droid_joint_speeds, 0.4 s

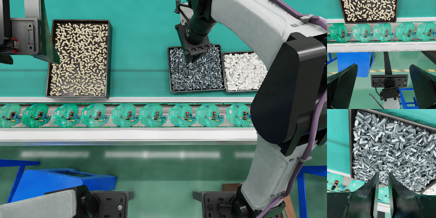R joints 16 119 105 -55 -2 -2, 434 -80 107, 32 12 -94, 32 -95 -2, 15. L joints 11 85 109 -88 6 10, 272 250 308, 46 -2 -89, -1 -100 1, 87. Camera 55 6 558, 41 0 -91, 0 -100 0

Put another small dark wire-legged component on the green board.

[0.01, 0.03, -0.05, 0.09, 0.01, 0.02, 0.82, 0.00, 0.00, 0.00, 0.00, 0.00, 0.00, 0.00]
